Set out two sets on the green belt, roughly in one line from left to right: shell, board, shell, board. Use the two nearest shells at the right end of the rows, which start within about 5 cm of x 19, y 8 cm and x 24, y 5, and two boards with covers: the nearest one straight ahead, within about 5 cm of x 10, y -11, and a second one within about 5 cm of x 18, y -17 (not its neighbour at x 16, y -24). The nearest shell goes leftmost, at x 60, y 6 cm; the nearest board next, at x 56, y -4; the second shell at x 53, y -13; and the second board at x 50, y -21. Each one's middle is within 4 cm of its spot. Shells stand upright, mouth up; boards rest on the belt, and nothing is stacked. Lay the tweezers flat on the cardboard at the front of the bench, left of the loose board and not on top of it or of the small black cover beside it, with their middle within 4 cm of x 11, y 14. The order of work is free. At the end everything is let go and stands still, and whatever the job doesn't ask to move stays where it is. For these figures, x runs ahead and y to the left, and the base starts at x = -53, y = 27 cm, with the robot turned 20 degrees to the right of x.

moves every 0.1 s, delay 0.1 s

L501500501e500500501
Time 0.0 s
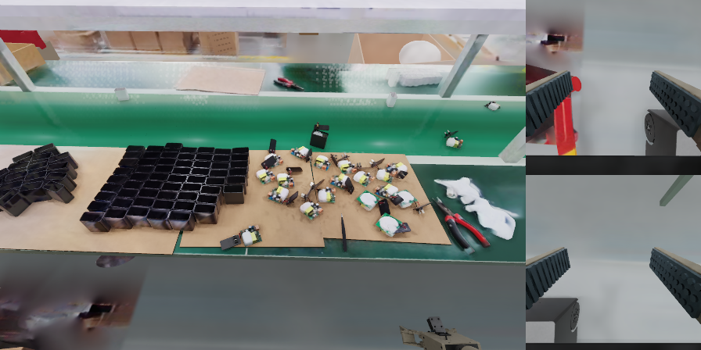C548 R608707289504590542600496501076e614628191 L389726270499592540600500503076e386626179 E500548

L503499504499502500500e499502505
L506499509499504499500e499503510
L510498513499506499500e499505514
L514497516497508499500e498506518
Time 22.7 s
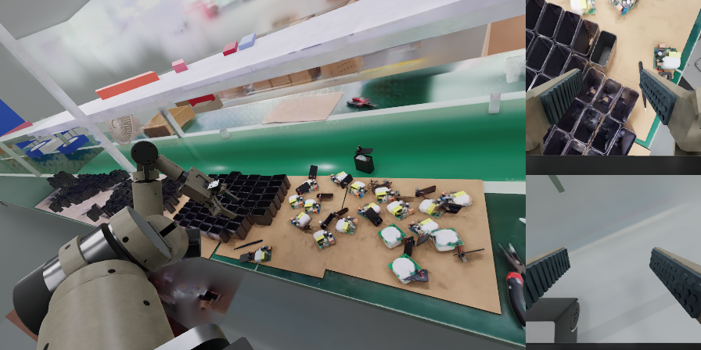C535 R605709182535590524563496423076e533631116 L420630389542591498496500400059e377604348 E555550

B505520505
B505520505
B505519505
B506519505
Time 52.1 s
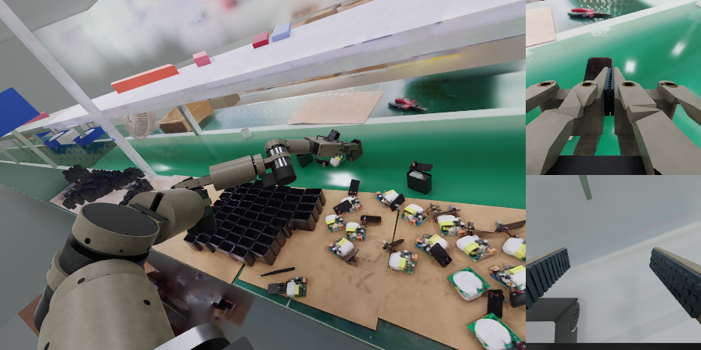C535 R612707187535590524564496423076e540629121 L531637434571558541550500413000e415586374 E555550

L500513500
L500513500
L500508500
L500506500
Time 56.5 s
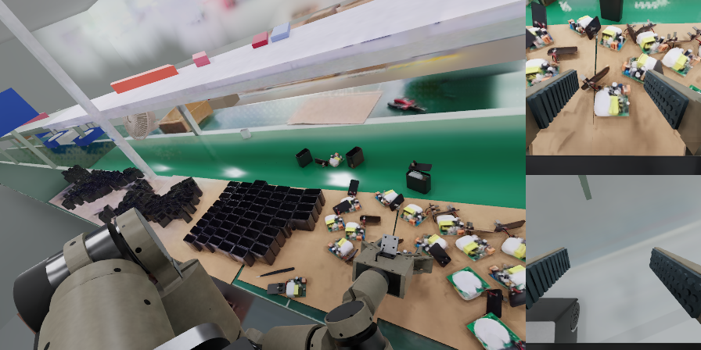C535 R612707187535590524564496423076e540629121 L527639337541565564584500447067e444626289 E555550

hold
hold
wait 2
L500506501500500499496
L501512501500501499500
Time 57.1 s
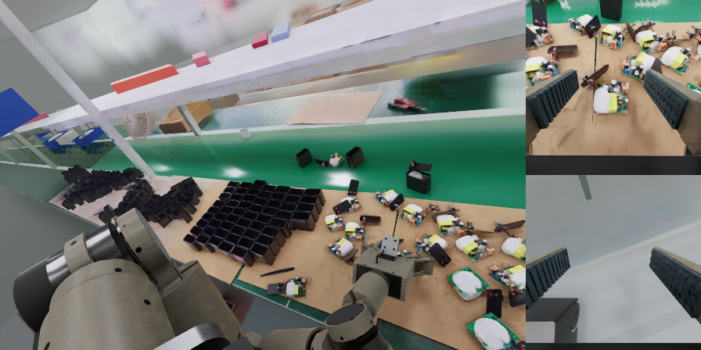C535 R612707187535590524564496423076e540629121 L527641337542565564584499446065e443627289 E555550

L500514501
L500509501
L500509501
L499513500e493504508
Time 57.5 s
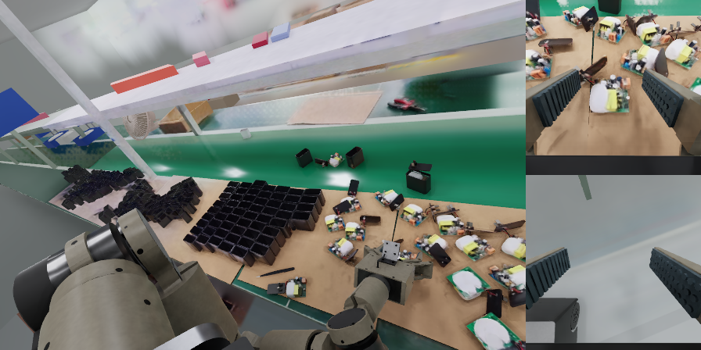C535 R612707187535590524564496423076e540629121 L528645337542565564584499446064e441628290 E555550

L499512500e493503507
L500511501
L500513500
L499508500501500500460
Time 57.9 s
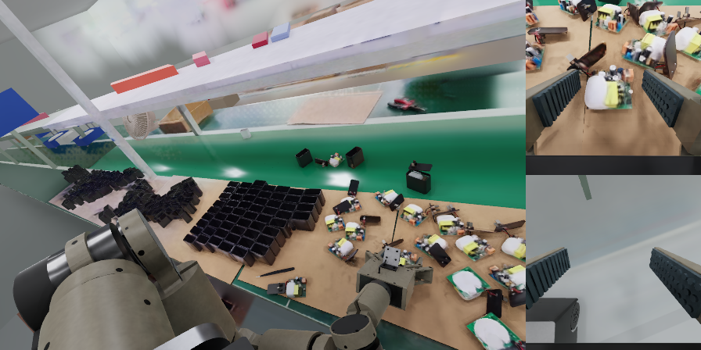C535 R612707187535590524564496423076e540629121 L528650337542564564584499446064e439629291 E555550

L499502500501500500460
L500500500500500500460
L500500500500500500460
L500500500500500500460
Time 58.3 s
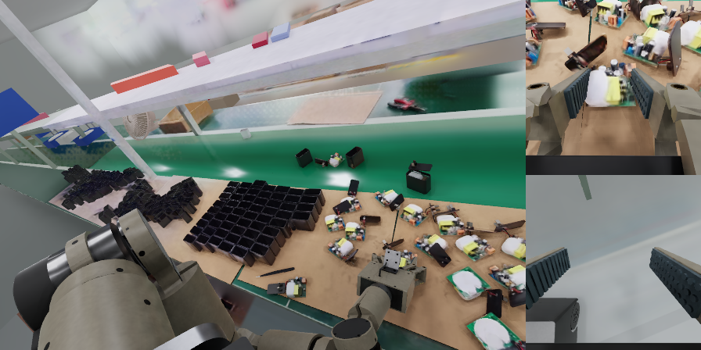C535 R612707187535590524564496423076e540629121 L527651337542564564584500446041e438629292 E555550

L500500500500500500460
L500495501
L500490501
L500471500
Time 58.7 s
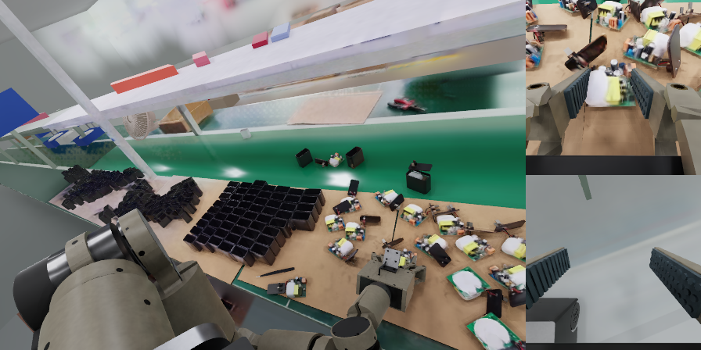C535 R612707187535590524564496423076e540629121 L527647337542564564584500446041e441628292 E555550

L500454499
L505453513499507499490
L508458527500514499490
L508461536501508499490
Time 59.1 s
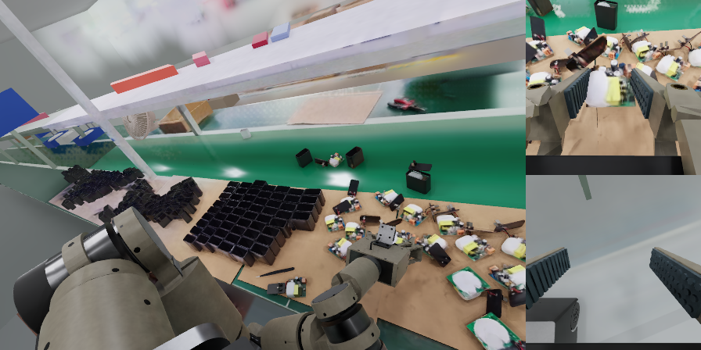C535 R612707187535590524564496423076e540629121 L529628345549564559577500436041e450624298 E555550

L509464541e530485537
L510465543e530481542
L511465544
L510466544
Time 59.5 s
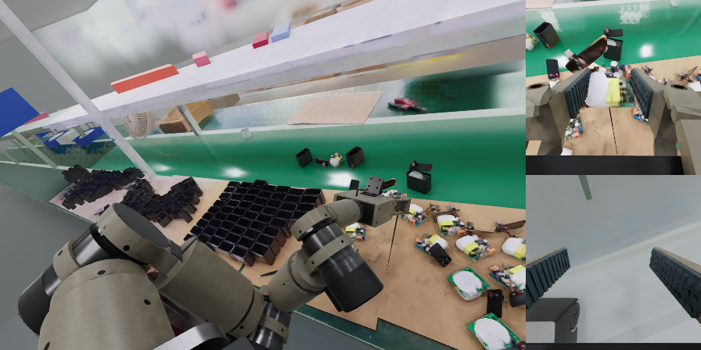C535 R612707187535590524564496423076e540629121 L533616361550564558576499435041e458619311 E555550

L509465543e520473542
L505480524e510484529
L501494507
hold
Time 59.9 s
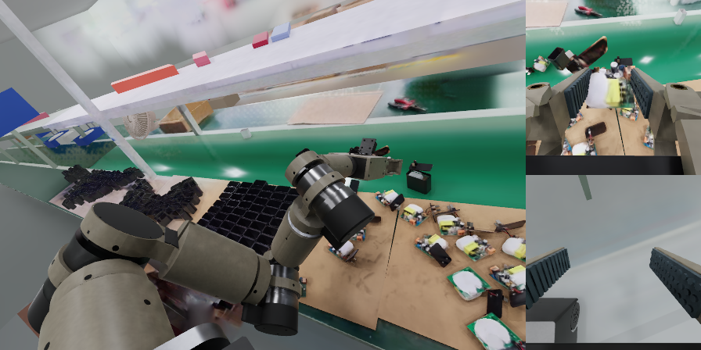C535 R612707187535590524564496423076e540629121 L535607372550564558576499436041e464612321 E555550

hold
hold
L502500503e501499501
L507501511501499501490e501498504
L512504521503498501490e500497507
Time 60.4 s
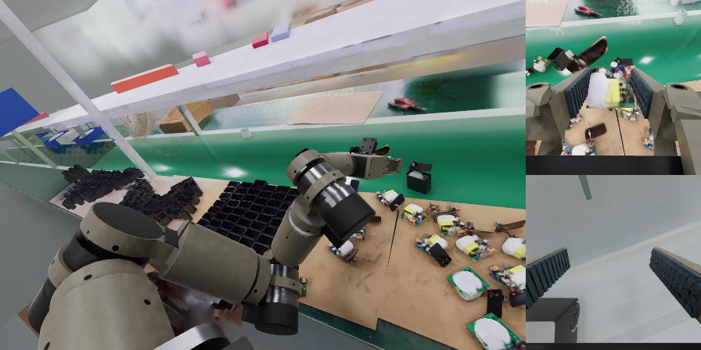C535 R612707187535590524564496423076e540629121 L537608374549564559577500436041e464611322 E555550

L516508530504496501490e499497510
L518512538504495501490e499495512
L518517545504496501490e499494513
L515524548502496501490e499494514
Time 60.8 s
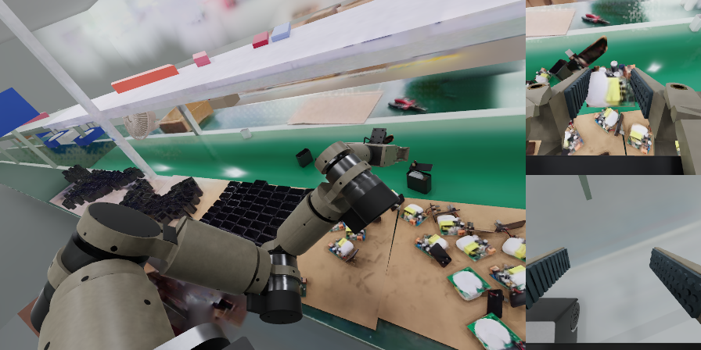C535 R612707187535590524564496423076e540629121 L546614393544560566581505441041e464609328 E555550

L513530551501495501490e499492515
L508533549500495501490e500492514
L504536545498496500490e499492513
L500536540496497499490e499492513
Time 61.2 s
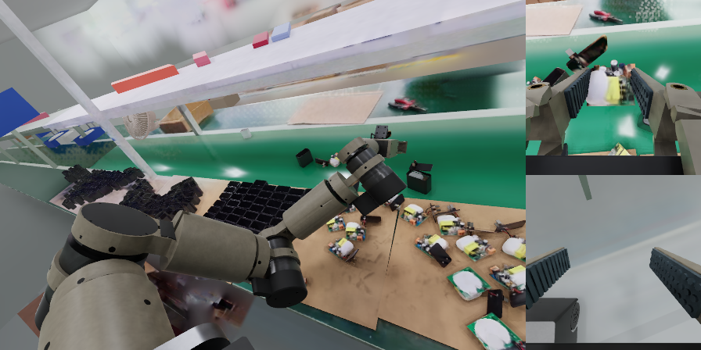C535 R612707187535590524564496423076e540629121 L549630414540562568584504446041e464606333 E555550

L496535535496497499490e499493511
L495530527496497499490e499494509
L496522518496498499490e500495507
L497513511e500497504
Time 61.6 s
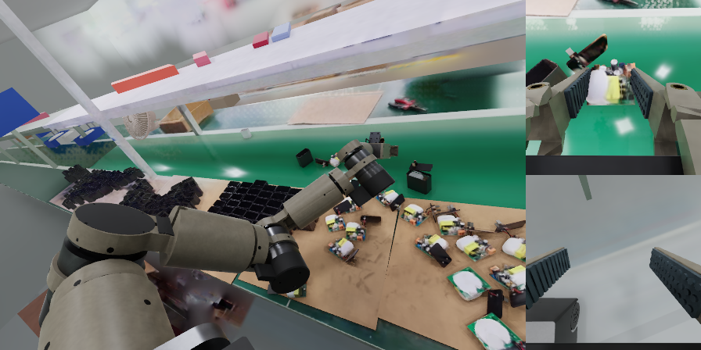C535 R612707187535590524564496423076e540629121 L548641424539565566586500449041e463604337 E555550

L498504503e500499501
hold
hold
hold
